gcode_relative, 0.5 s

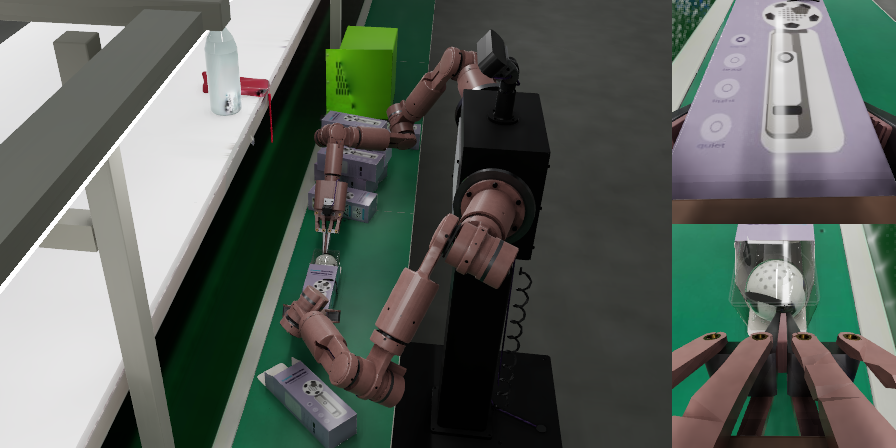R 369 -104 61, 0 65 -76, 100 -1 0, 0. L 363 117 28, -1 -82 -57, -100 1 -1, 78. Camera 114 1551 1291, 11 -82 -56, -99 -14 0

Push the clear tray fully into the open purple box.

T1 G91 G1 X-0.2 Y24.7 Z-5.8 A1.3 B0.0 C0.0 S0.4
T2 G91 G1 X2.7 Y0.8 Z-2.8 A0.9 B-0.1 C0.3 S74.5
